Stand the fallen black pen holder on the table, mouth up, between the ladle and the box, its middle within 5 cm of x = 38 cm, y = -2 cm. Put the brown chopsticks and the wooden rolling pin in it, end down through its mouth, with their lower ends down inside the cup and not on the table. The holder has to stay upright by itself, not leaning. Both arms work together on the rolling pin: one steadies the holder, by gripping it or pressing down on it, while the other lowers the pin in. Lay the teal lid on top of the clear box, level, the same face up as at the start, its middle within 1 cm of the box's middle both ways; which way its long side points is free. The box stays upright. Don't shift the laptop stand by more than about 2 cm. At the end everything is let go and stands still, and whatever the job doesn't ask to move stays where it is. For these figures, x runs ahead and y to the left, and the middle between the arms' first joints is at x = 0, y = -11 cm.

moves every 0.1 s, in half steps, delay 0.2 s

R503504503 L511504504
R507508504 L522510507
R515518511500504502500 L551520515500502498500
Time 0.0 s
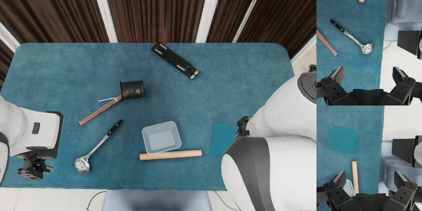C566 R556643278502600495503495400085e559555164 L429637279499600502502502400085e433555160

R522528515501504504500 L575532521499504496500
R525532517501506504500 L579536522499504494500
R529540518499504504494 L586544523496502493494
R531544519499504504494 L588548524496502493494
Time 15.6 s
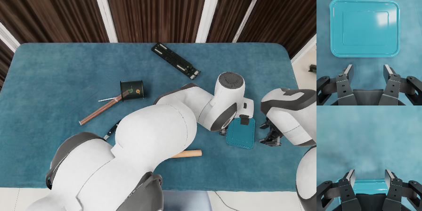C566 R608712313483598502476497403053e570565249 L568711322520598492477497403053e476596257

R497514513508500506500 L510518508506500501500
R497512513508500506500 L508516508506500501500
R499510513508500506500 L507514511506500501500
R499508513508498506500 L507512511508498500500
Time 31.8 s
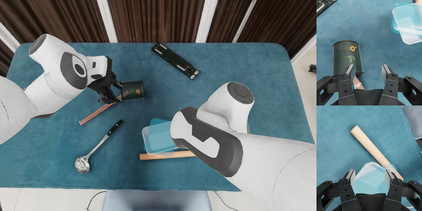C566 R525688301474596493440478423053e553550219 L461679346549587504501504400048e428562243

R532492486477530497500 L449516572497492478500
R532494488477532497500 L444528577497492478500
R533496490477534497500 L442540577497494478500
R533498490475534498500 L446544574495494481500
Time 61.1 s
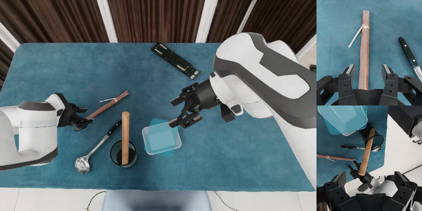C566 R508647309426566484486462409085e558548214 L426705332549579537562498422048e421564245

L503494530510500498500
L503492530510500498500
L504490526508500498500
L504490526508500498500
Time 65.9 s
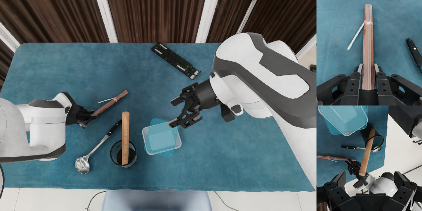C566 R508647310426566484486462409085e558548214 L428710335549580536567492426018e421568249

L526352445465466482490
L528360434465466482490
L527366432463466482490
L529370430462466480490
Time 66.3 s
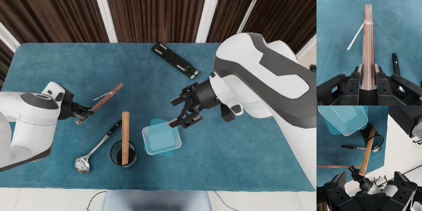C566 R508647310426566484486462409085e558548214 L430693332548582530578476442018e425559238

L527370430460466481490
L525372430461464482490
L522374429461464484490
L524376429461464484490
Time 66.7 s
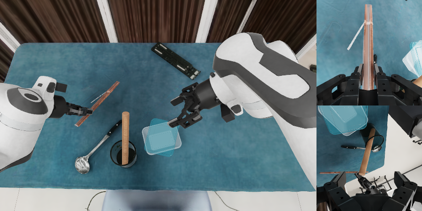C566 R508647310426566484486462409085e558548214 L434678326551583523584459464018e428552224

L524378427459466485490
L521388425459466485490
L517398424459466485490
L513418425460464487490
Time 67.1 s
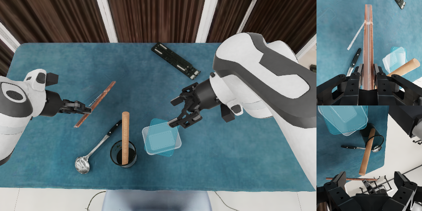C566 R508647310426566484486462409085e558548214 L438663319554582517584447489018e430548212

L511434423458464487490
L509446424458464487490
L509454424458464487490
L507456424458464487490
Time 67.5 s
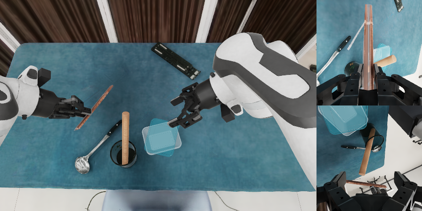C566 R508647310426566484486462409085e558548214 L442653313559580512578440516018e431547203

L509456424458464487490
L509454424458464487490
L511454425460464487490
L512452427460464487490
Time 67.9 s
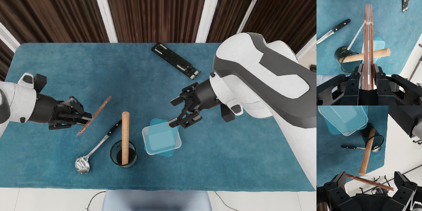C566 R508647310426566484486462409085e558548214 L445650306564577506568440542018e432547199

L514452427460462487490
L516452428459462485490
L518450430461460482490
L518452430461460482490
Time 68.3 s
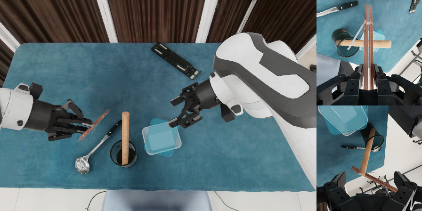C566 R508647310426566484486462409085e558548214 L448646299568573502555447565018e433547194

L518452430461460482490
L521458425461460484490
L523464425466464485490
L519470434473472488490
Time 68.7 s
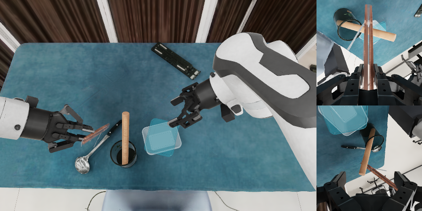C566 R508647310426566484486462409085e558548214 L451643292573568501537459583018e435547188

L516478439479476490490
L513480443484480492490
L512482448486482493490
L511482452486484493490
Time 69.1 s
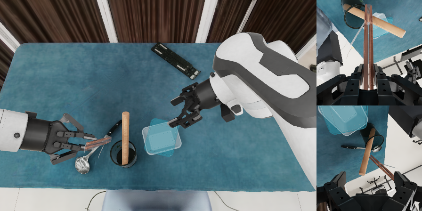C566 R508647310426566484486462409085e558548214 L453642286577564502524469592018e437548181

L510482456488486495490
L508480463491490496490
L508482463493490496490
L508482463493490496490
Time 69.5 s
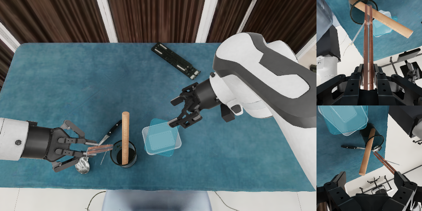C566 R508647310426566484486462409085e558548214 L455642282578563503517474595018e438549178

L508482463493490496490
L505480468493492497490
L504478472495494497490
L502478475498494499490
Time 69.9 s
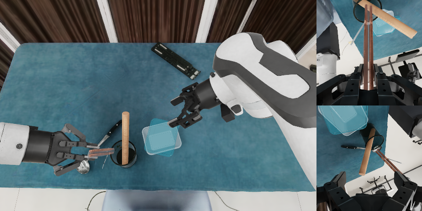C566 R508647310426566484486462409085e558548214 L456643280579562503514477596018e439550176

L503480477
L501480477
L502482481
L501486487
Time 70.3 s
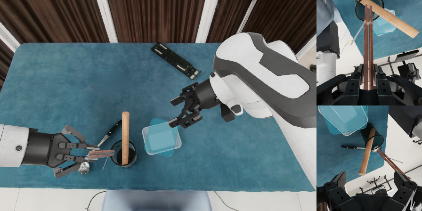C566 R508647310426566484486462409085e558548214 L456642279579561504513478597018e439550174

L503490493
L501496498
hold
L501502504
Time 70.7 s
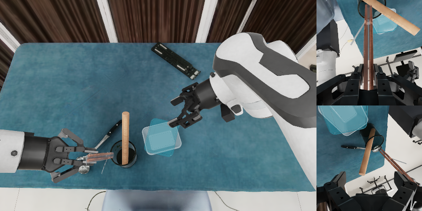C566 R508647310426566484486462409085e558548214 L456640277579561505511478597018e442552170

L499504504
L499504504
L499504504
L499504504
L499504504
L499504504
L499502504
L499502504
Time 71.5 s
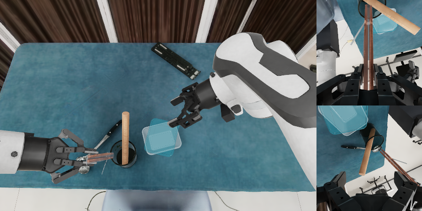C566 R508647310426566484486462409085e558548214 L456640276579561505511478597018e442552169

L499500504
L499498504
L499496504
L499496504
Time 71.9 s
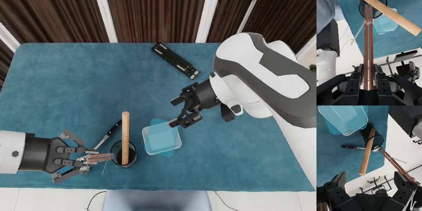C566 R508647310426566484486462409085e558548214 L456640276579561505511479597018e442552170

hold
hold
hold
hold
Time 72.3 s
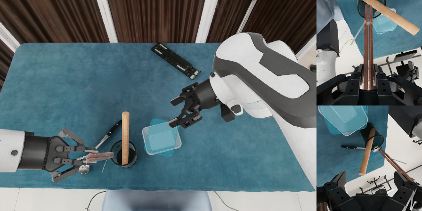C566 R508647310426566484486462409085e558548214 L456640277579561505511478597018e442552170

hold
L500506500500504500490
L500508502
L499518504500506500490
L498524509500510500490
L498536511500508500490
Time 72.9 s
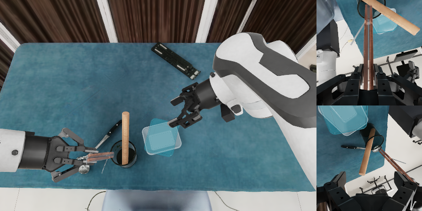C566 R508647310426566484486462409085e558548214 L456640277579561504512478597018e442551172

L499546515498506500490
L502560516
L505568519
L507576521
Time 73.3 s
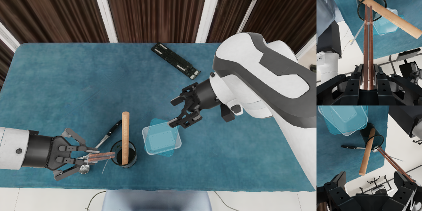C566 R508647310426566484486462409085e558548214 L456645278580560502515477596018e440549177

L507582523
L507582521
L507578519
L506564517
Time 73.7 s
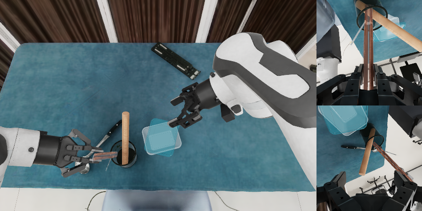C566 R508647310426566484486462409085e558548214 L456656281580560501515478596018e436548187

L506552515
L505534513
L505522511
L504512509
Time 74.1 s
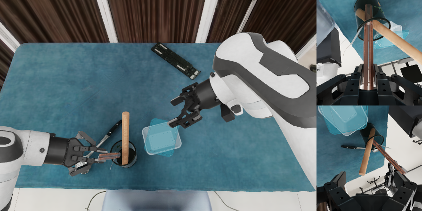C566 R508647310426566484486462409085e558548214 L456665282580560501515478596018e433547197

L504506507
L503502505
L503502505
L503502505503500503540
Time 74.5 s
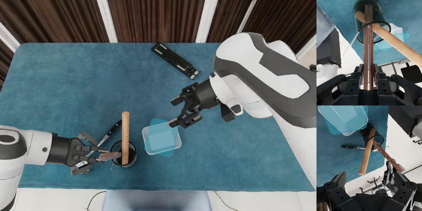C566 R508647310426566484486462409085e558548214 L457667283580560500516479596018e432547200

L503500503503500503540
L502500501502500501540
L500498500500500500534
L498498499500500500522
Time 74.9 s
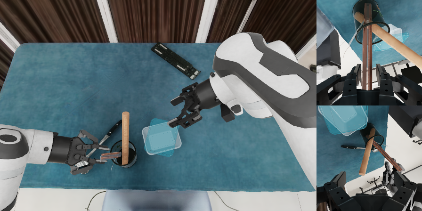C566 R508647310426566484486462409085e558548214 L457668284579561501516478596034e432547200

L498498499500500500509
hold
hold
hold
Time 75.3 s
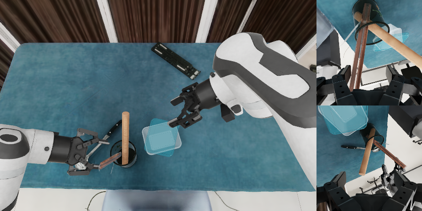C566 R508647310426566484486462409085e558548214 L457668284579561501516478596062e432547200

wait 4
L483488498
L470476497
L437452494500500500508
L407428491498502500508
L394422488498502500513
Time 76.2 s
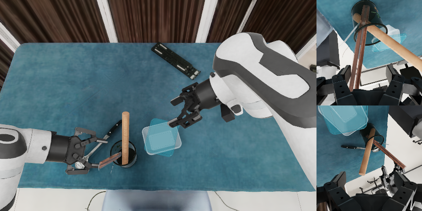C566 R508647310426566484486462409085e558548214 L455667285579561502515477596063e432547199

L394428488496500501506
L404440486494500501506
L433460485492500502500
L439466486490502500507
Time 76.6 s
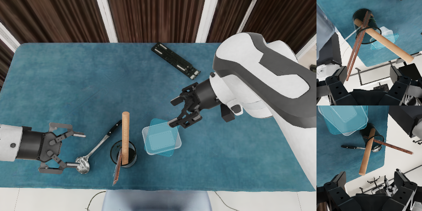C566 R508647310426566484486462409085e558548214 L440657285580561504516474595076e431547196

L443470485490502500507
L441472485490502500506
L443476487490502500500
L452482487490502500500
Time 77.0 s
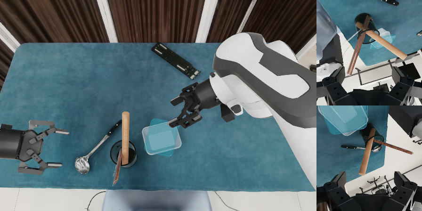C566 R508647310426566484486462409085e558548214 L431651285579561504515473595083e430547195

L462490488490502500500
L469494489487502499500
L473498490487502499500
L473498488487502499500
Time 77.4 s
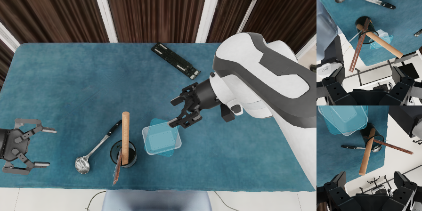C566 R508647310426566484486462409085e558548214 L425647284579561505515473595083e430547194

L473498488487502499500
L473498488489502498500
L473498488489502498500
L479500489490504500500
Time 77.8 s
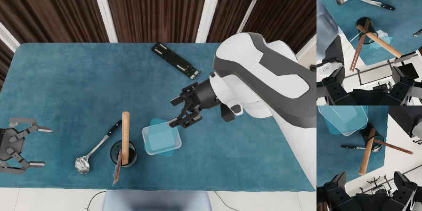C566 R508647310426566484486462409085e558548214 L422646284579561505515473595083e429547195

L483502488490504500500
L487504489490504500500
L491504488489504498500
L490506486489504498500
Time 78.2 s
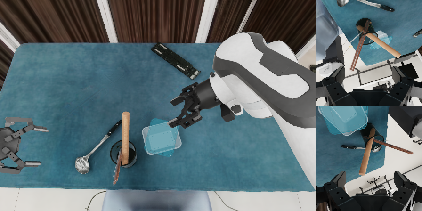C566 R508647310426566484486462409085e558548214 L420645285579561505515473595083e429547196

L490506486489504498500
L491506490490502500500
L493504496494500499500
hold
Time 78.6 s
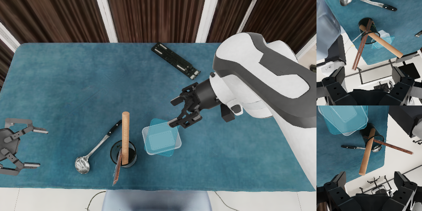C566 R508647310426566484486462409085e558548214 L420646283579561502516475596083e428547197

hold
L504498501
L504498499
hold
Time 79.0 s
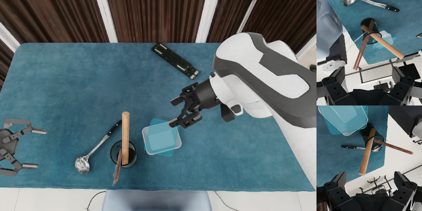C566 R508647310426566484486462409085e558548214 L419646283580560501516478596083e427547198

hold
hold
hold
hold
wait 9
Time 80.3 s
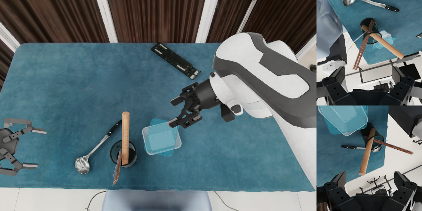C566 R508647310426566484486462409085e558548214 L419646283579561501516478596083e428547198

hold
hold
hold
hold
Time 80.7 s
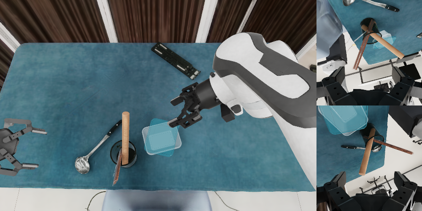C566 R508647310426566484486462409085e558548214 L419646283579561501516478596083e428547198

done
